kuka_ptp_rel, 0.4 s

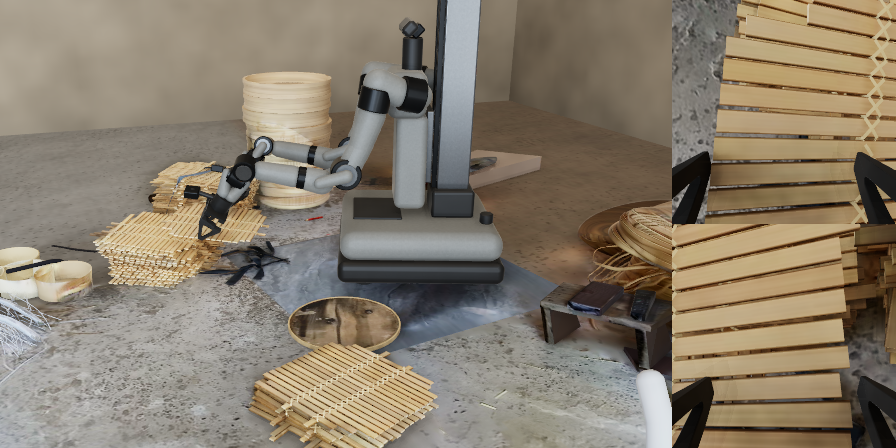R joints -1 -25 5 -93 -9 65 1, 627 -80 176, 57 15 -81, -10 -96 -25, 90. L joints -12 0 5 -89 15 67 -2, 642 172 191, 56 -20 -80, 0 -97 24, 90. Torso joints 11. Base. Camera 198 2089 908, 3 -94 -34, -100 -3 0

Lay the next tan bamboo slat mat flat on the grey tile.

R: GRIP(89.3)
L: GRIP(89.1)
SET_base({forward -19.4, left 6.3, turn_left -0.49})
